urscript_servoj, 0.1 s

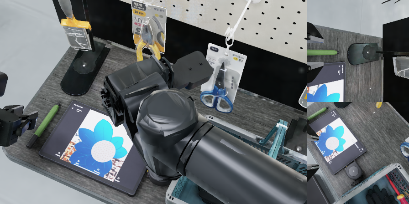R joints -73 -18 91 -97 -162 -22 -75, 455 60 242, 15 16 -98, -53 -82 -21, 38. L joints 7 61 -28 -112 73 16 37, 436 330 110, 73 4 -68, 6 -100 0, 32. Camera 121 -151 943, 48 25 -84, 45 -89 0
servoj([-1.2802, -0.3184, 1.5852, -1.6890, -2.8209, -0.3852, -1.3145]) # right
rq_move(164) # right
servoj([0.1216, 1.0625, -0.4890, -1.9478, 1.2788, 0.2871, 0.6466]) # left
rq_move(178) # left

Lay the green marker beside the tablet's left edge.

rq_move(161) # right
servoj([0.1396, 1.0959, -0.4669, -1.9931, 1.3060, 0.2866, 0.6663]) # left
rq_move(176) # left
